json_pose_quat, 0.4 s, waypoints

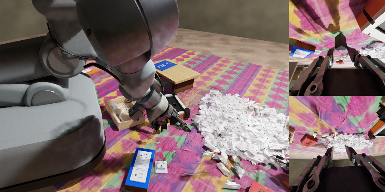R 343 -295 171, 70 -5 -71, 7 100 0, 40. L 330 -119 61, 20 -56 -80, 94 33 1, 39. Camera -5 -793 663, 28 81 -51, 95 -32 0
{"right": {"position": [0.343, -0.295, 0.171], "rotation": [0.380, 0.035, 0.924, -0.013], "gripper": 0.040}, "left": {"position": [0.330, -0.119, 0.061], "rotation": [0.258, 0.549, 0.775, -0.179], "gripper": 0.039}}

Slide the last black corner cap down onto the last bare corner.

{"right": {"rotation": [0.380, 0.035, 0.924, -0.014]}, "left": {"position": [0.331, -0.117, 0.050], "rotation": [0.257, 0.552, 0.774, -0.175], "gripper": 0.000}}
